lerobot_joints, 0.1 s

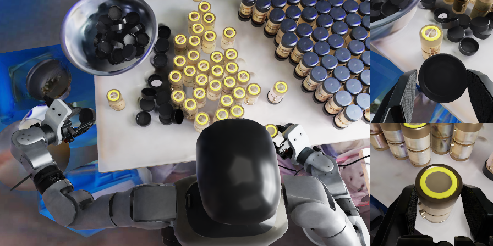R joints 31 -39 -4 -25 24 5 32, 190 -160 61, 70 56 -45, 62 -78 -1, 41. L joints -4 66 21 32 -26 3 -84, 248 328 123, 56 -60 -57, -72 -69 2, 45. Camera -40 78 949, 29 -1 -96, -5 -100 -1
{"right_j1.pos": 30.8, "right_j2.pos": -38.8, "right_j3.pos": -3.8, "right_j4.pos": -25.4, "right_j5.pos": 24.4, "right_j6.pos": 5.4, "right_j7.pos": 31.8, "right_grip.pos": 49, "left_j1.pos": -4.4, "left_j2.pos": 66.1, "left_j3.pos": 21.2, "left_j4.pos": 32.2, "left_j5.pos": -26.3, "left_j6.pos": 3.0, "left_j7.pos": -83.8, "left_grip.pos": 55}

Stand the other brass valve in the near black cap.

{"right_j1.pos": 32.0, "right_j2.pos": -40.0, "right_j3.pos": -6.1, "right_j4.pos": -29.1, "right_j5.pos": 26.2, "right_j6.pos": 8.4, "right_j7.pos": 31.1, "right_grip.pos": 27, "left_j1.pos": -4.4, "left_j2.pos": 66.1, "left_j3.pos": 21.2, "left_j4.pos": 32.2, "left_j5.pos": -26.3, "left_j6.pos": 3.0, "left_j7.pos": -83.8, "left_grip.pos": 40}
